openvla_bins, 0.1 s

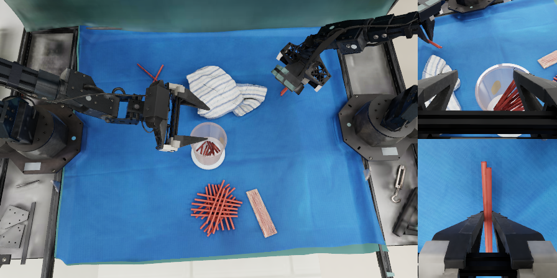R 258 -179 854, -7 28 96, -73 -67 14, 8. L -13 -37 659, 93 13 34, -8 98 -17, 67. Camera 795, 1 -32 -95

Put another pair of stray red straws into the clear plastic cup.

121 131 120 130 120 134 0 125 124 129 135 123 131 254
